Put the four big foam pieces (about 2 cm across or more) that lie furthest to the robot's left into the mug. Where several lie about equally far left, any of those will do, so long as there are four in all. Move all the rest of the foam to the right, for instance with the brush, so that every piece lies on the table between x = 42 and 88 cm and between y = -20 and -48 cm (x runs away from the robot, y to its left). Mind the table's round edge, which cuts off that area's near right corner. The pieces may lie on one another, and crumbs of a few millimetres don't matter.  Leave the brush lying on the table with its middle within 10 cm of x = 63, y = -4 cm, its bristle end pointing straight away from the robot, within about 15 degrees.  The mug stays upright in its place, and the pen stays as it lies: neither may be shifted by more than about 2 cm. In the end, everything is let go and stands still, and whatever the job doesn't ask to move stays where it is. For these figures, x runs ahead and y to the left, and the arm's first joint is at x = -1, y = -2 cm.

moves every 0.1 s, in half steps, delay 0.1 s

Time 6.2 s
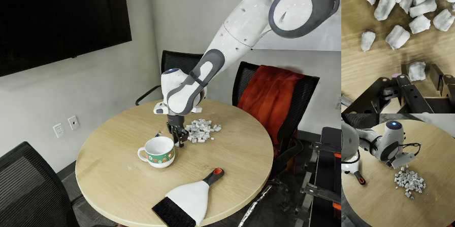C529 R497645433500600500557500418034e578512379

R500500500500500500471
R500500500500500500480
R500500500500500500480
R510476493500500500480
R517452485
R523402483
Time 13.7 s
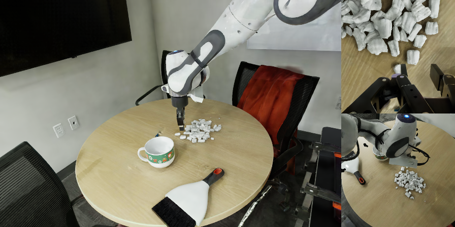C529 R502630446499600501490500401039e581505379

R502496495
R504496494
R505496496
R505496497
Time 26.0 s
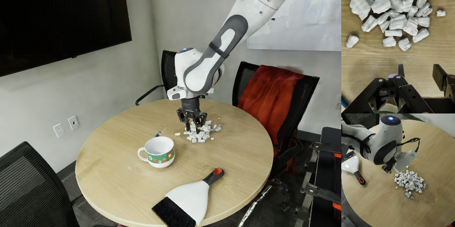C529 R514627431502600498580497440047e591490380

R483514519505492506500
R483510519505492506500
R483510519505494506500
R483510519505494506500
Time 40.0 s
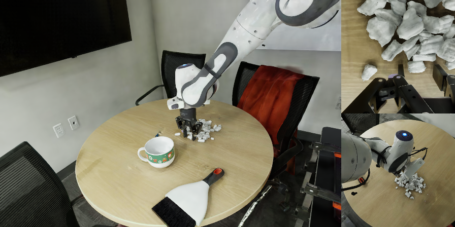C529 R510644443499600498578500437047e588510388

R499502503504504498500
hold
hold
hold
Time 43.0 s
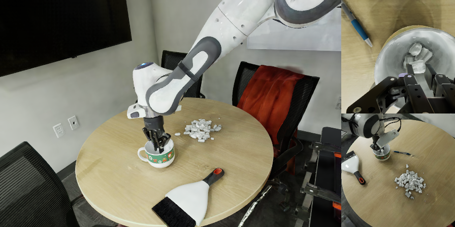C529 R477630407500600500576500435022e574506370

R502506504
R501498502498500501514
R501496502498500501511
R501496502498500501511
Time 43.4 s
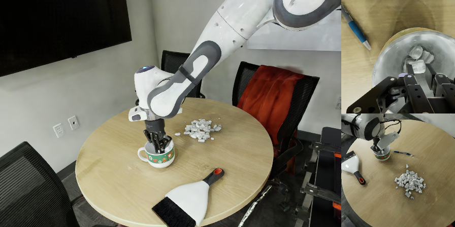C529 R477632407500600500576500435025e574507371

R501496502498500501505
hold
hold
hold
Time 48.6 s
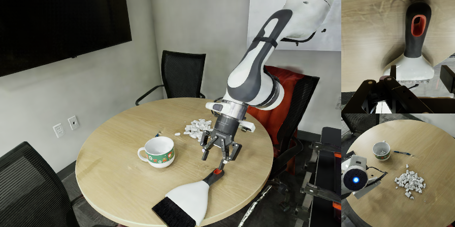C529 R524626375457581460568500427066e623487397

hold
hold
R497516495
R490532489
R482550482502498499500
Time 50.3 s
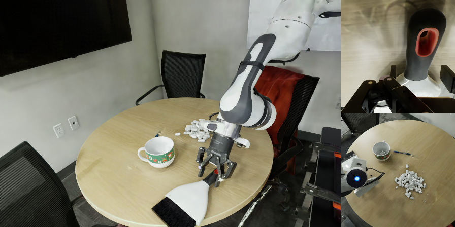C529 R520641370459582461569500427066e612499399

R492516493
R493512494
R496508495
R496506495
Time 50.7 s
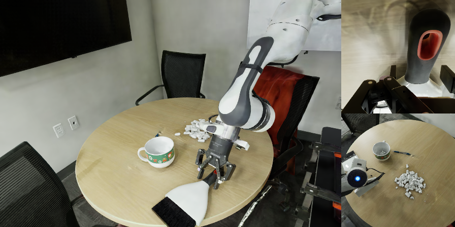C529 R519642369459582460569500428066e611501399

R497506495499498503460
R498504496499498503460
R499502498498500501460
R500498500498502501460
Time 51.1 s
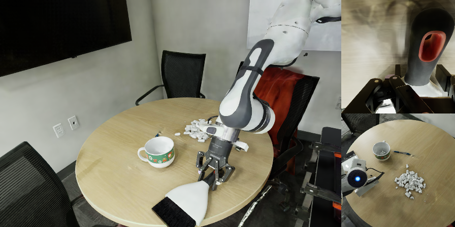C529 R518643369459582460570501429050e611502400

R501496502498502501460
R501496502500502500462
R502494499500502500462
R502496499500502500462
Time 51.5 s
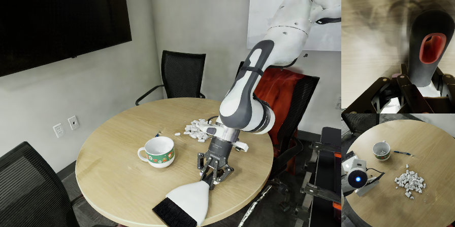C529 R518643369458582460570501429038e611503400

R501496497
R500494496
R500496496
R500496496
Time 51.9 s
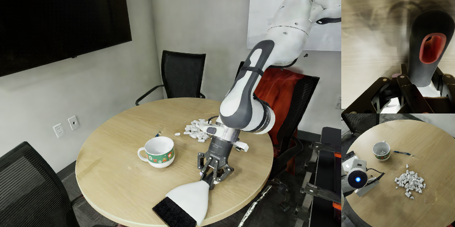C529 R518643369458582461570501428038e611503400

R500496496
R499496498
R500496500
hold
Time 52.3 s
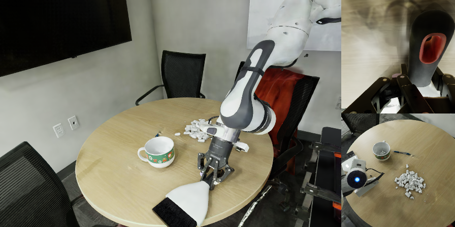C529 R518643369458582461569501428038e611503400

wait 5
R505458506511498486490
R511416515522498476490
R515366522539498457490
R515376517537496460490
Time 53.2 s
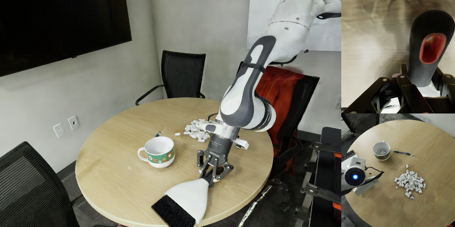C529 R518639369461584463569500428038e609496395

R514350524547498454490
R508362525539500466490
R522360541540502463490
R533356551541504461490
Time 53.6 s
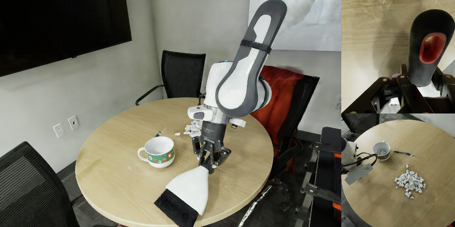C529 R519623371480596479571500429038e600472370

R555370583542504458490
R567380603541504461490
R570394615537504462490
R570406620536504463490
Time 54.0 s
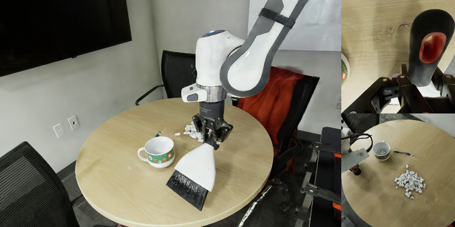C529 R527606382500600500571500429038e604460352

R558416617536504463490
R545420614537504462490
R510430615537504462490
R482438621535502461490
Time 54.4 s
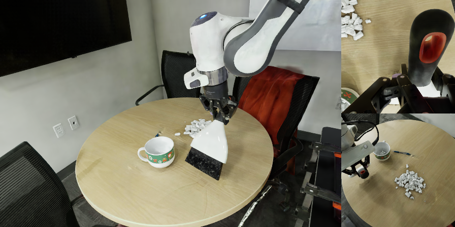C529 R539595401519596519570500428038e607457349

R442458629528502467490
R411482640522502472490
R383504644517502474490
R365518644515502475490
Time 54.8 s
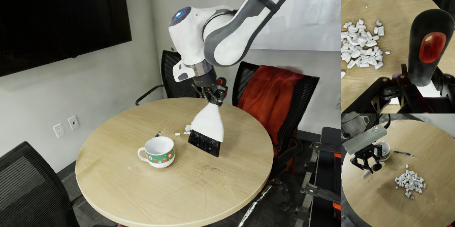C529 R535586419533589532569501427038e601462352

R358524634513500476490
R357524623511498477490
R372522603508496480490
R385518588507496481490
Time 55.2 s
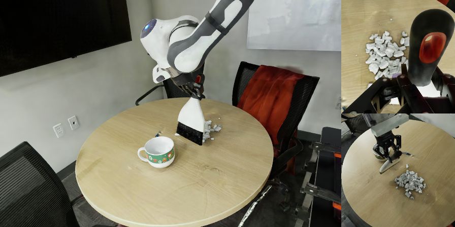C529 R519588438541583538567500426038e585478360

R406512567506496484490
R420508551505496487490
R440506528502496490490
R457504512501494493490
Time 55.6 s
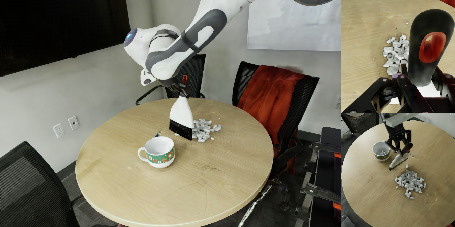C529 R509590449546579540566499425038e575495365

R470502501499494494490
R478498495497494495490
R480494492497496495490
R484496490497496495490
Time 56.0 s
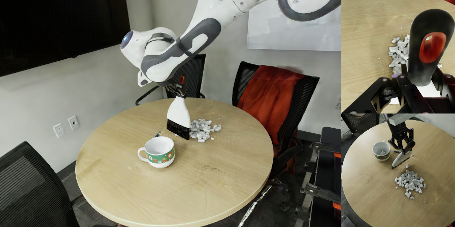C529 R506590451546579541567499426038e573501366

R484498490497496495490
R487502491
R492502493
R497502499
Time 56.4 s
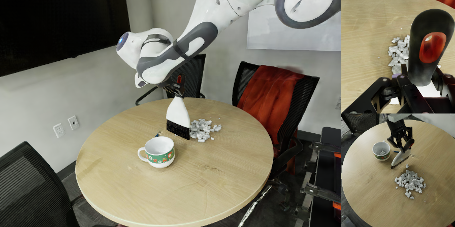C529 R504590449548577542568497427038e572503365

hold
R504498503
hold
hold
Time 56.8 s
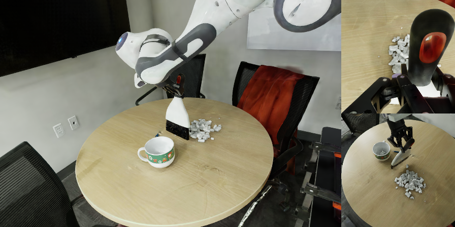C529 R504590450548577541568497427038e571504365

hold
hold
hold
hold
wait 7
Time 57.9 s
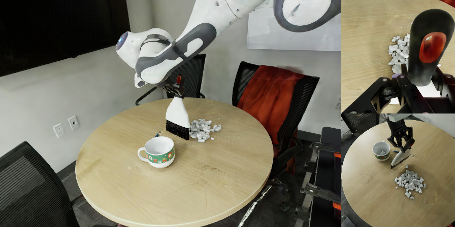C529 R504590450548578541568497427038e571504365

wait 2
R502508499
R502516499502500499490
R502526499
R499530503
R495536504
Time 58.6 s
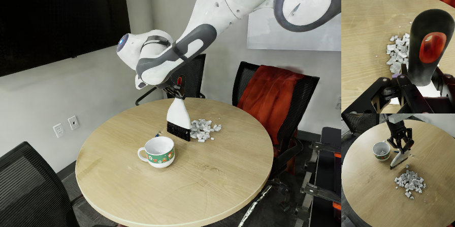C529 R505592449549578540568495427038e571505365

R492540506
R491540509505500502490
R489538510506500504490
R498530523506502504490
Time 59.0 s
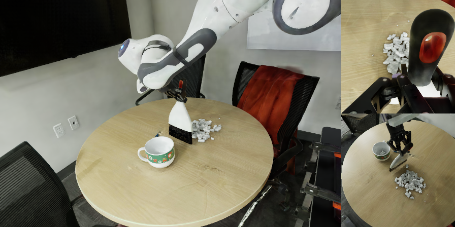C529 R506596448550577539568494427038e571506365

R509524538507506506490
R525520557507508506490
R537518569507512506490
R546516573506512504490
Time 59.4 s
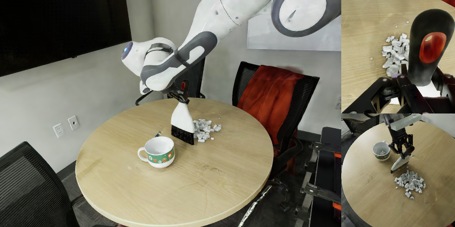C529 R509598451551577538566494425038e572507367

R549516574506512504490
R547514571506512504490
R545514567506512504490
R546512564506512504490
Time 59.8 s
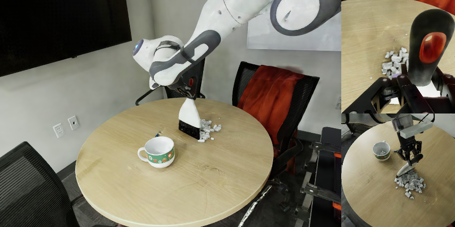C529 R518598460553577535561494421038e574507371

R546512564506512504490
R548512564506512504490
R551514565506512504490
R552514564504512505490
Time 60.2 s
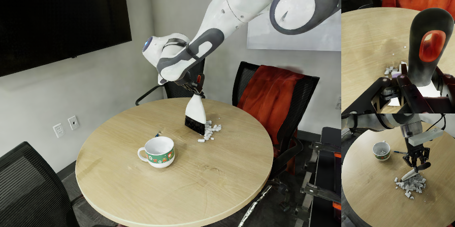C529 R528598469556577531554494416038e577507376

R554514563504510505490
R552514559505510502490
R551512556505510502490
R538512546505506502490
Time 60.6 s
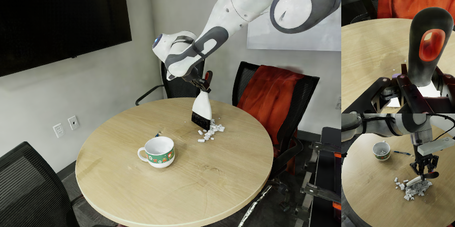C529 R539598477558577527548495412038e581507380

R527512538504504503490
R500492520
R478472504
R456442481
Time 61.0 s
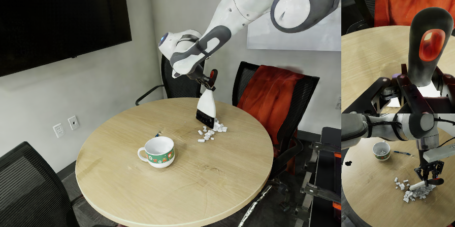C529 R544598480559577525544495410038e582507382

R444416462
R444422425504484498490
R458444429502484499490
R466464401501470497490
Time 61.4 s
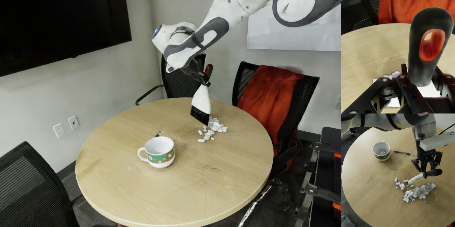C529 R536590475557578527547497412038e581502378

R474482380504460498490
R479490357504450498490
R483492347506450499490
R488492349504452500490
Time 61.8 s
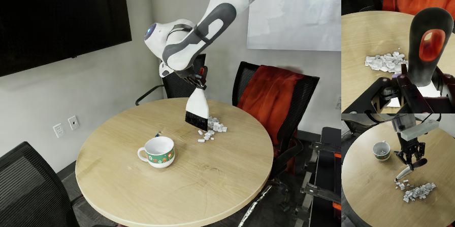C529 R529588458551578536563495422038e582488368

R496510380505462502490
R503528412506470504490
R508540456506482504490
R507544486506490504490
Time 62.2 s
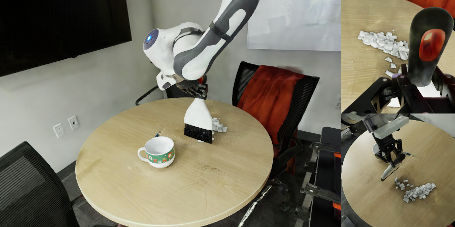C529 R526590438545578545576494435038e585476359

R503538505506494504490
R495528513507496506490
R490524520507496506490
R488524521507498506490
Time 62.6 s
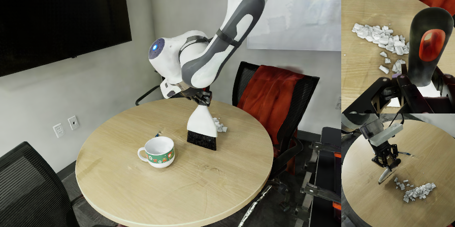C529 R528596435544578545577493437038e586476358

R487520524508498503490
R487516524508498503490
R486512527509498505490
R483508526509498505490
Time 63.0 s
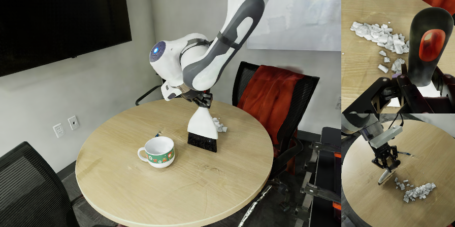C529 R529598434544578545577493437038e585476358

R483506526507498506490
R485506525506498504490
R488506521506498504490
R490504516
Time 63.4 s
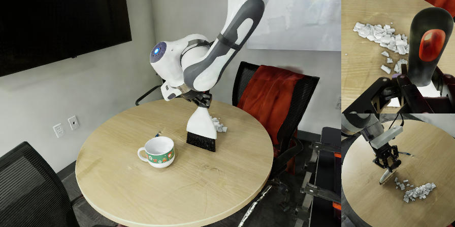C529 R528598436542578547578496437038e585477359

R492502511
R494500505
R496498502
hold
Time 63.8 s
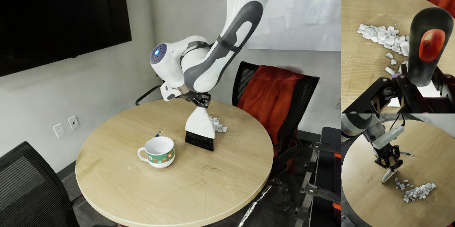C529 R527599438541577548578497437038e584478359

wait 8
R510502513499502498490
R520506528499506498490
R531510547499510498490
R537514560497514499490
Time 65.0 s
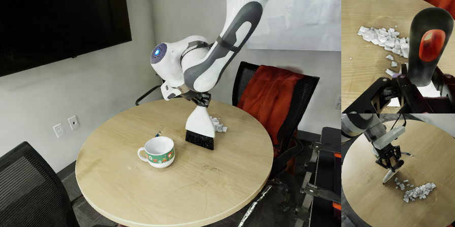C529 R528598439542577549578498437038e584478359

R541514567498516501490
R544514570496516502490
R546512564495516503490
R548510559495516503490
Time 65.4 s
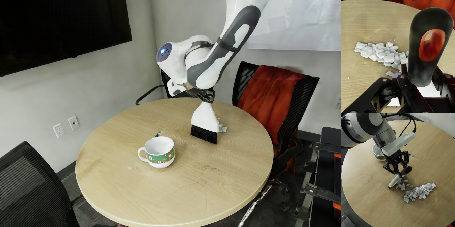C529 R536599450546575547573498431038e585480363

R550510554492516502490
R554510548492516502490
R557510546492516502490
R561510544492516502490
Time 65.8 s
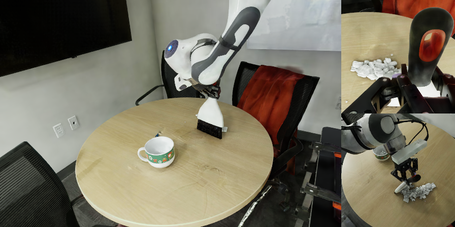C529 R544599459550575544567499426038e587481367

R562510542493516503490
R562510542491514504490
R560510538491514504490
R558512534491514504490
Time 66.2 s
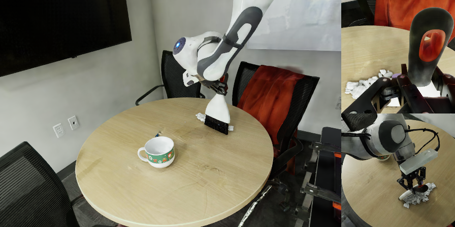C529 R555599466553575540561499421038e589481371

R544512528491512504490
R532512520492508506490
R504494505494504505490
R482476491494502505490
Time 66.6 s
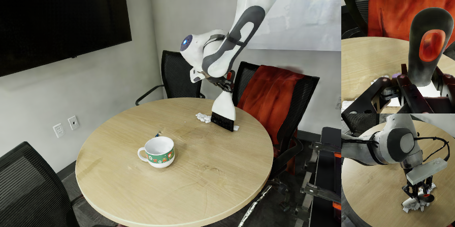C529 R563599471556575536556498417038e591481373

R458450476493502503490
R442424461493502503490
R447432445492520515490
R459450433491538527490
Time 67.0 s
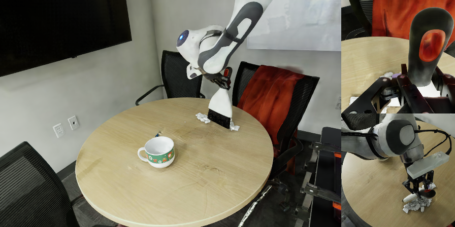C529 R557593470554576537555500417038e591480372

R469484426491556537490
R473512424494566543490
R465532417494572547490
R457542410495574549490
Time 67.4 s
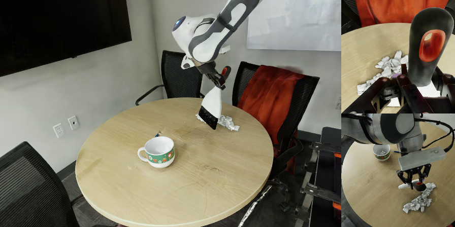C529 R551591461548585523532507406038e592477370

R445546402495574551490
R435546396498574552490
R424546390498574552490
R415546386498574552490
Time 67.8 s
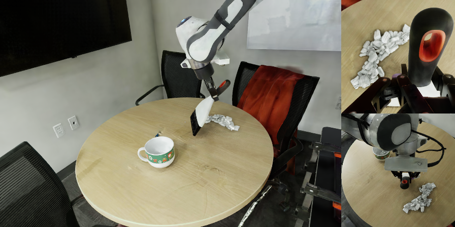C529 R543598451535593510499511401038e593477370

R415540392497568550490
R417534400497562546490
R435524418497552537490
R447514434496542529490
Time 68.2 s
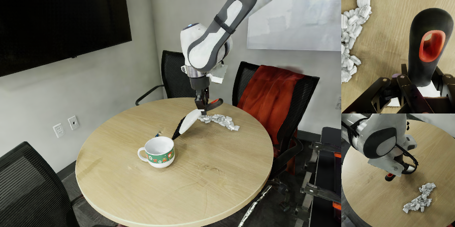C529 R528608435511599502461506408038e593475369

R470500455496528520490
R484492472497516512490
R496486482497510508490
R500484487496506506490
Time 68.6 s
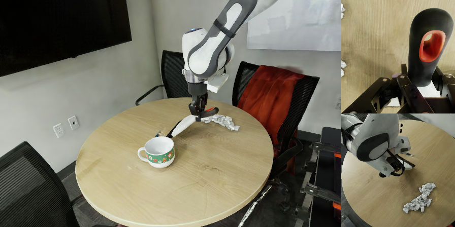C529 R522611430503600501449503414038e593475368

R500484487496506506490
R500484487496504506490
R501486488498504505490
R500490491
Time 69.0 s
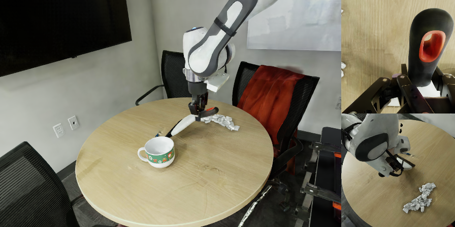C529 R522610430502600501447502415038e594474367

R502496495
hold
hold
R499504503
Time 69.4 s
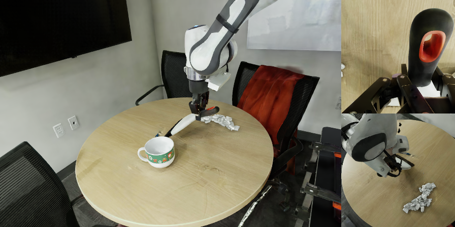C529 R523608428501600500446500416038e595473367

R497504504
R496502502
R496502502
R496502502
R497502504
R497502504
R497502504
R501524502505498506490
R505548497508498512490
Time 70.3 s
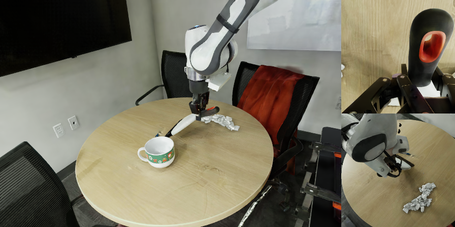C529 R523608428500600500446500416038e595473367

R515582490512498521490
R523608483516498528490
R528616480519498531490
R532616478520498533490
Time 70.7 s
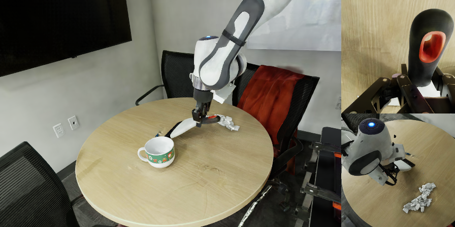C529 R523619428488599508446500416038e594475369

R528602480520498533490
R524590484519498531490
R517574490514498520490
R512566492507498510490
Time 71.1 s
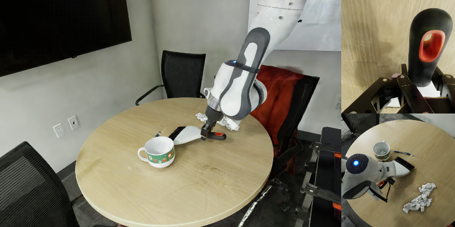C529 R526632426473595518446500416038e593483376

R506554493504496503490
R500544496
R497532499
R496522500
